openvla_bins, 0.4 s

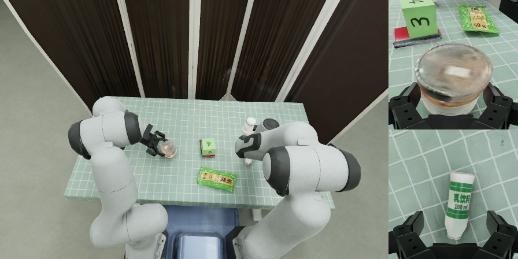R 320 123 1191, 0 44 90, 93 33 -16, 75. L -161 108 1218, 82 49 30, -28 80 -54, 74. Camera 1135, 2 -55 -83

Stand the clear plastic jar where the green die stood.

130 143 154 128 134 136 180 128 137 140 128 128 128 117
